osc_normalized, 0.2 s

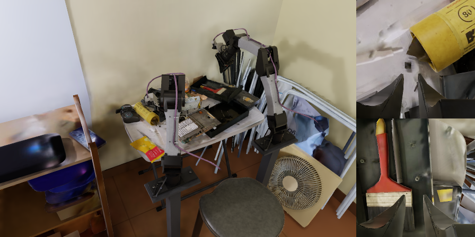R 512 -295 151, 51 15 -85, 26 -96 -1, 21. L 356 189 57, 30 55 -78, 94 -31 14, 17. Camera -639 590 930, 69 -35 -63, -45 -89 0

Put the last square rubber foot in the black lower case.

[0.000, 0.000, 0.000, 0.000, 0.000, 0.000, 0.52, -0.003, 0.000, -0.005, 0.004, 0.004, 0.003, 0.60]
